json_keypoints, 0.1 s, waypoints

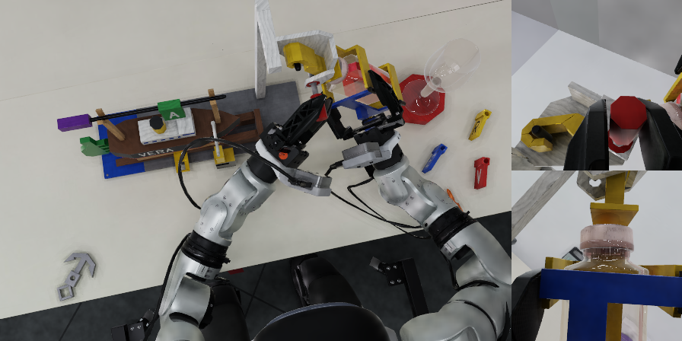R 363 -144 189, 84 37 41, 1 -75 66, 74. L 331 -89 241, 49 -75 44, -1 -50 -86, 16. Camera 142 39 844, 19 -4 -98, -19 -98 0
{"right": {"points": [262.9, -188.2, 139.8, 362.8, -108.5, 157.4, 363.8, -179.5, 219.7]}, "left": {"points": [271.6, 1.1, 189.0, 330.5, -98.4, 225.9, 330.7, -80.5, 256.6]}}

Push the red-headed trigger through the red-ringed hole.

{"right": {"points": [263.7, -187.9, 138.9, 363.8, -116.3, 163.8, 364.3, -172.3, 212.4]}, "left": {"points": [283.9, 1.6, 188.5, 343.4, -93.3, 232.6, 343.6, -83.1, 249.8]}}
